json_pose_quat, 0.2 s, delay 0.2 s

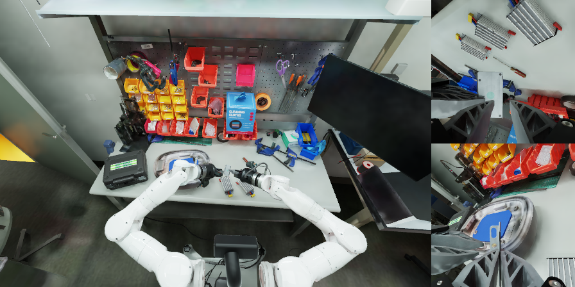R 493 -4 219, 54 76 -36, 47 -62 -62, 2. L 495 46 229, 48 -63 -62, 54 76 -36, 16. Camera -93 56 1112, 66 3 -75, 3 -100 0
{"right": {"position": [0.493, -0.004, 0.219], "rotation": [0.423, -0.818, -0.092, -0.378], "gripper": 0.002}, "left": {"position": [0.495, 0.046, 0.229], "rotation": [0.336, 0.198, 0.877, -0.281], "gripper": 0.016}}

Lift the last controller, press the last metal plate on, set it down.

{"right": {"gripper": 0.000}, "left": {"position": [0.503, 0.037, 0.219]}}
